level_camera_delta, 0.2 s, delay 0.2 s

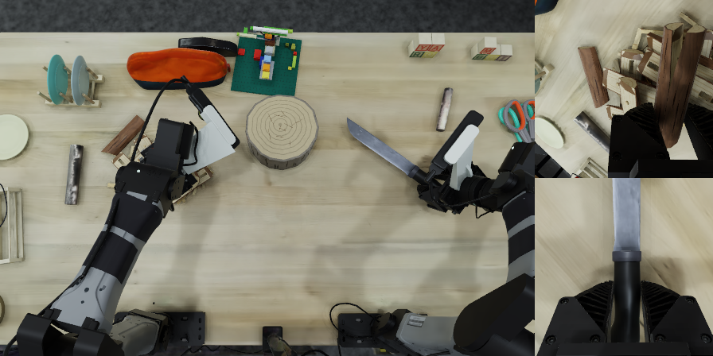R 357 826 152, -35 88 33, 61 -6 79, 28. L -221 785 177, -26 90 33, 56 43 -71, 32. Camera 870, 0 98 19, 100 0 0

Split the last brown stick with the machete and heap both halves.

R492525487493500504528 L500509499498499501529
